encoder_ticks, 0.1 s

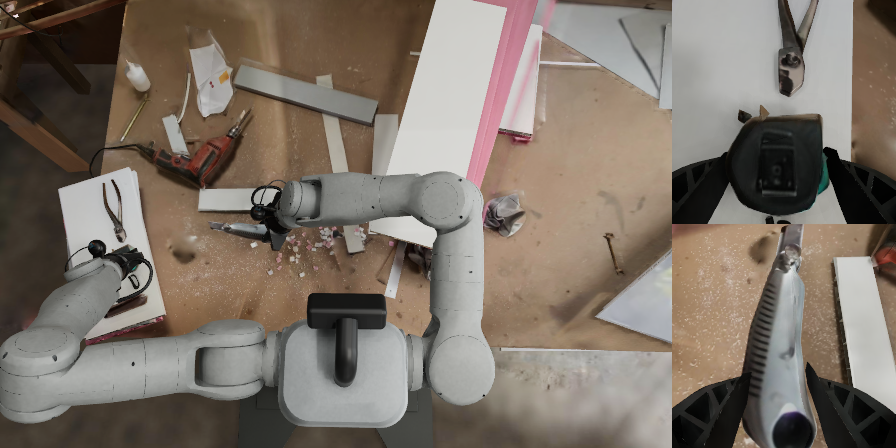R joints -163 89 149 -93 99 30 8, 330 211 150, 0 49 -87, 100 -1 0, 42. L joints 73 30 -19 -108 -123 8 5, 251 587 110, 41 21 -89, 46 -89 0, 67. Camera -20 15 1306, 31 0 -95, 3 -100 0
190,3066,3738,990,3178,2386,2134,42,2879,2387,1836,822,654,2143,2103,67

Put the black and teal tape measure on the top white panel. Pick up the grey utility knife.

190,3066,3738,990,3178,2386,2134,0,2880,2386,1836,823,654,2142,2103,81
